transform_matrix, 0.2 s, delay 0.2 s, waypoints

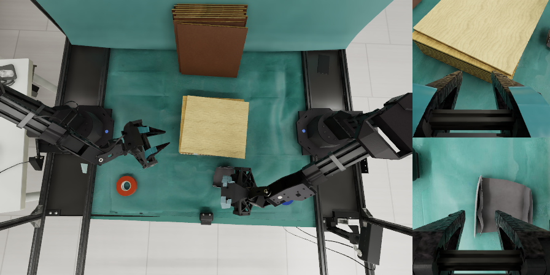R -218 -83 62, 3 46 -89, 100 -5 1, 38. L -48 144 127, 34 -79 -50, -92 -39 -2, 37. Camera -162 16 794, 17 -2 -98, 0 -100 2
right matrix: 0.042 0.999 0.034 -0.218 0.886 -0.053 0.461 -0.083 0.462 0.011 -0.887 0.062; gripper: 0.038
left matrix: 0.181 -0.921 0.345 -0.048 -0.468 -0.389 -0.794 0.144 0.865 -0.018 -0.501 0.127; gripper: 0.037

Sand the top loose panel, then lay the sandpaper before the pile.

right matrix: 0.040 0.999 0.033 -0.217 0.888 -0.051 0.458 -0.072 0.459 0.011 -0.889 0.025; gripper: 0.037
left matrix: 0.184 -0.920 0.346 -0.049 -0.468 -0.391 -0.793 0.145 0.865 -0.016 -0.502 0.127; gripper: 0.038
